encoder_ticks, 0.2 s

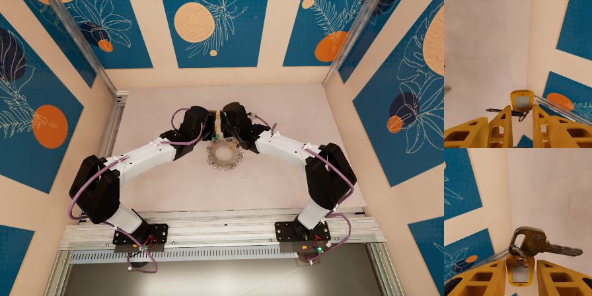R joints 40 98 69 -2 14 110, 412 -16 185, 79 34 -51, -53 -2 -84, 21. L joints -40 92 64 -2 -11 -110, 388 21 196, 77 -40 -50, 54 -1 84, 42. Camera -114 -10 849, 50 0 -87, -2 -100 -1
2500,3163,2832,2025,2210,3295,21,1592,3095,2773,2029,1926,795,42

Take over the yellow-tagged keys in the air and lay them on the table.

2500,3163,2832,2025,2210,3295,8,1606,3116,2772,2070,1938,800,41
